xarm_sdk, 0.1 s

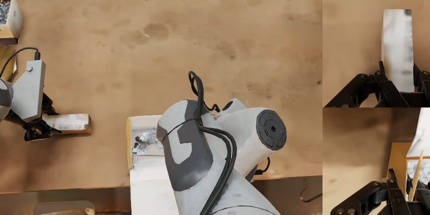R 361 -62 31, 26 31 -91, 0 95 33, 14. L 460 271 31, -4 -44 -90, -100 9 0, 41. Camera 120 37 851, 39 -6 -92, -14 -99 0
right.set_servo_cartesian([361.4, -61.6, 31.3, 160.3, 14.3, 174.8])
right.set_gripper_position(139)
left.set_servo_cartesian([459.6, 271.1, 30.9, 180.0, -25.9, -94.9])
left.set_gripper_position(399)

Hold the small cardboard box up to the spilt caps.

right.set_servo_cartesian([361.5, -61.5, 31.2, 160.4, 14.3, 174.8])
right.set_gripper_position(132)
left.set_servo_cartesian([458.5, 271.0, 31.1, 179.9, -25.9, -95.0])
left.set_gripper_position(13)
